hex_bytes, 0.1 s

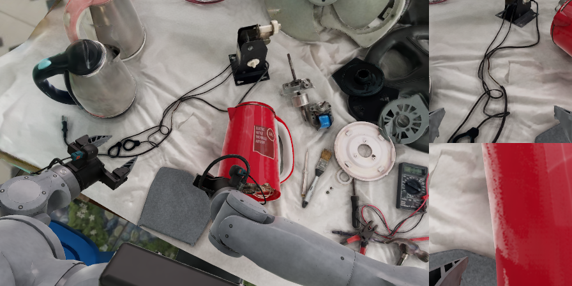R 7 839 181, -12 86 49, 87 33 -36, 44. L -221 782 242, 49 59 64, 80 -1 -61, 83. Camera 942, 0 95 31, 100 0 0

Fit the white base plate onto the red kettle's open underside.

7AD82C77D84279B73E78A800800800800800800000
